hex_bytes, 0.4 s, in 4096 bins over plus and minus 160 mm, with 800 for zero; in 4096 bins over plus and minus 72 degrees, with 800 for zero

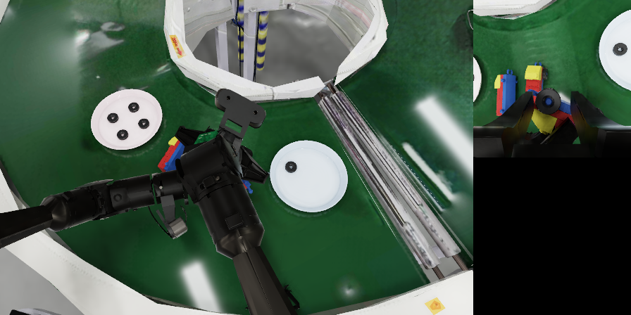R -26 565 280, 5 85 52, 88 21 -43, 37. L -27 609 249, 96 13 25, 17 -97 -16, 31. Camera 748, -1 90 43, 100 1 0

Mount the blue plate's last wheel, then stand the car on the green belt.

A47B7C9A684E7A15AC9097FB806805801803800FFF
